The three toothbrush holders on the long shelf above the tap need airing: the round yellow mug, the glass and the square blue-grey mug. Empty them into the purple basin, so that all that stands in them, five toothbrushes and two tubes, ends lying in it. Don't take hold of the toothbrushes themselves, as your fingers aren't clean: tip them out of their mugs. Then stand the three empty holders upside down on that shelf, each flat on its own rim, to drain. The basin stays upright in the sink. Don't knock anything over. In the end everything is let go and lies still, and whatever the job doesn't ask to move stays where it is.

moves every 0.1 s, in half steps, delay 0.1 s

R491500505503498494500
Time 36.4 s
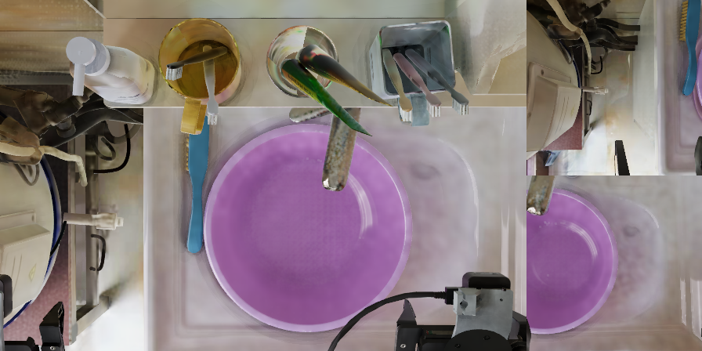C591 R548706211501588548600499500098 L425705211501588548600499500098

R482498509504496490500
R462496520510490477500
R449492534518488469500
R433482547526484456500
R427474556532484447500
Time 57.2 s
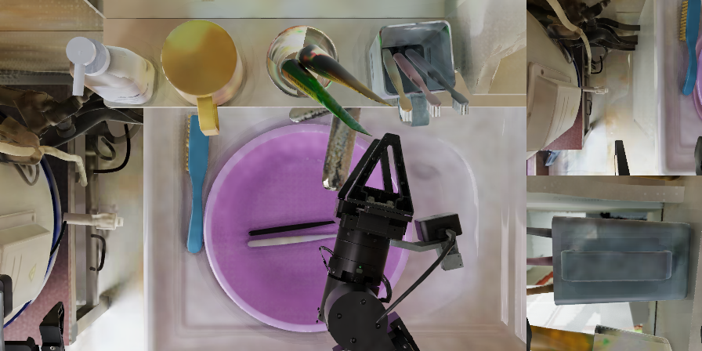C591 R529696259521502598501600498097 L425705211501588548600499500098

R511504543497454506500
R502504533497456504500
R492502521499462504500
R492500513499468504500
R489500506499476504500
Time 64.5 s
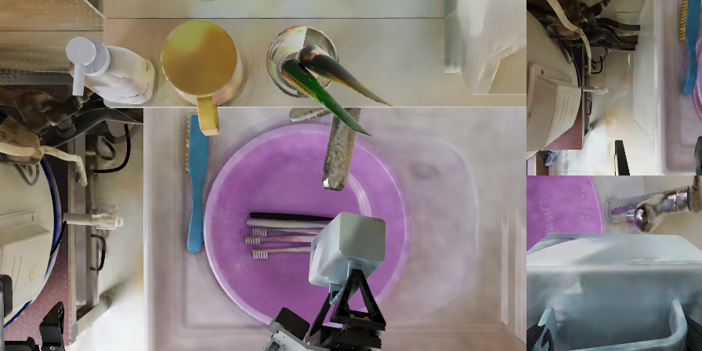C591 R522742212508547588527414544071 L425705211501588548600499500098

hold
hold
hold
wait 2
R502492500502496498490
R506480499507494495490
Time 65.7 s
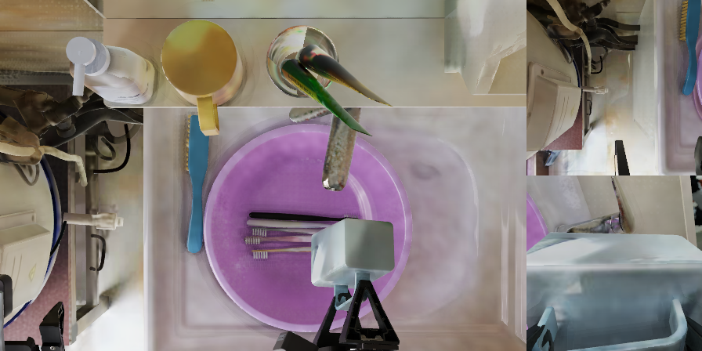C591 R523724213501527596527407526071 L425705211501588548600499500098

R546452518522486453490
R529460544516484456490
R515464566511482461490
R501460587508480469490
R490444602508478479490
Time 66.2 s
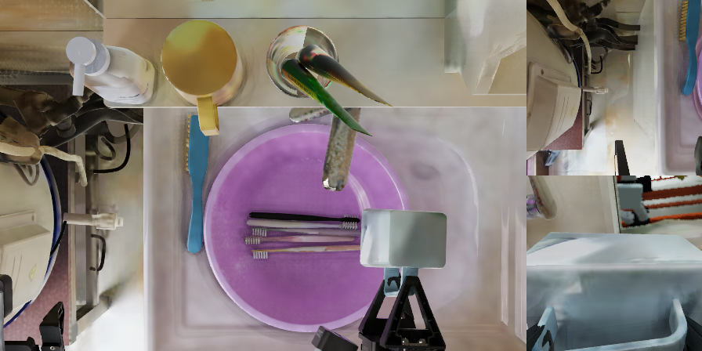C591 R535707221504507600510401507071 L425705211501588548600499500098

R485436607509476485490
R485438607508476489490
R483458607506478491490
R482474604503480492490
R482498604499484494490
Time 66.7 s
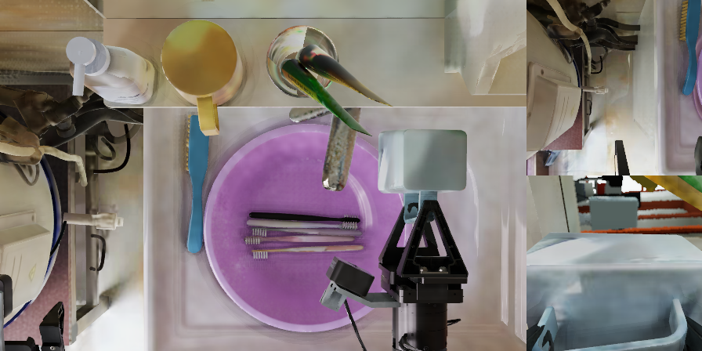C591 R537692243500499600504400499071 L425705211501588548600499500098

R484512605497486495490
R485520597497488495490
R489524587496490497490
R489530563496490497490
R492532543496492497490
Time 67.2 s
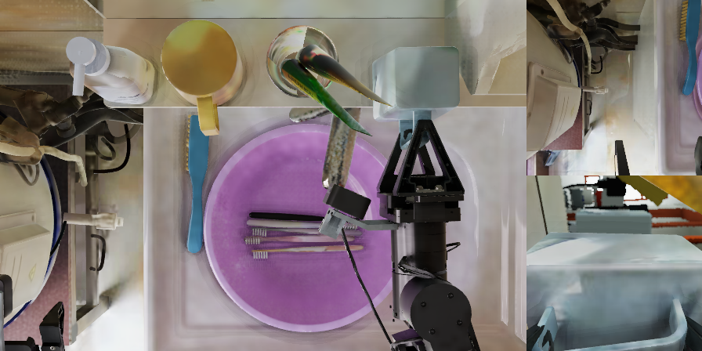C591 R535693263497499600503400499071 L425705211501588548600499500098

R494532525496492497490
R495528515498492498490
R498524512498494498490
R498528510494494497490
R498534510492494497490
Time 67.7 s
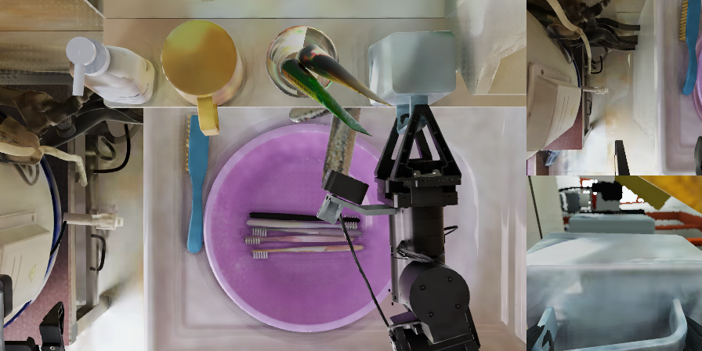C591 R534693265495497600503400497071 L425705211501588548600499500098

R498534510492494497490
R498534510492494497490
R498534510492496497490
R498532510492496499490
R497526506494496499490
R500518502
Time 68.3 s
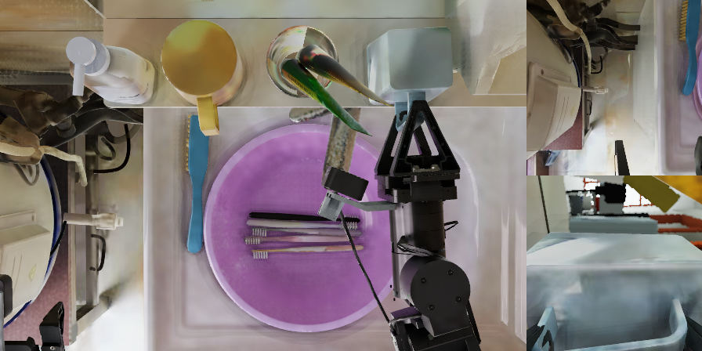C591 R534695267494498600503400498071 L425705211501588548600499500098

R500514500
R500512500
R500510500
R502506500
R502504500
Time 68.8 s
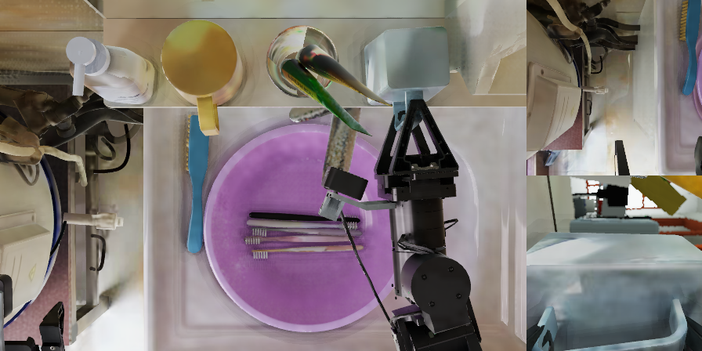C591 R534697267492499600502400500071 L425705211501588548600499500098

hold
hold
R500502500498502500528
R500502500498502500528
R500500500500502500517
